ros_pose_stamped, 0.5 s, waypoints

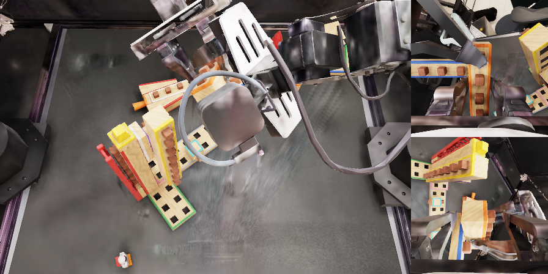R -17 2 361, 24 63 -74, 56 53 63, 61. L 18 -9 327, -57 -53 -62, -20 83 -52, 31. Camera -254 2 729, 41 0 -91, 1 -100 0
right_pose: {position: {x: -0.0168, y: 0.0021, z: 0.3613}, orientation: {x: 0.323, y: 0.875, z: 0.360, w: 0.007}}
right_gripper: {position: 0.0613}
left_pose: {position: {x: 0.0182, y: -0.0086, z: 0.3272}, orientation: {x: 0.008, y: -0.901, z: 0.294, w: 0.319}}
left_gripper: {position: 0.0311}

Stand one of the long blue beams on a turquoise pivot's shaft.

right_pose: {position: {x: -0.0173, y: 0.0021, z: 0.3606}, orientation: {x: 0.324, y: 0.876, z: 0.357, w: 0.003}}
right_gripper: {position: 0.0000}
left_pose: {position: {x: 0.0183, y: -0.0087, z: 0.3274}, orientation: {x: 0.010, y: -0.904, z: 0.292, w: 0.311}}
left_gripper: {position: 0.0000}
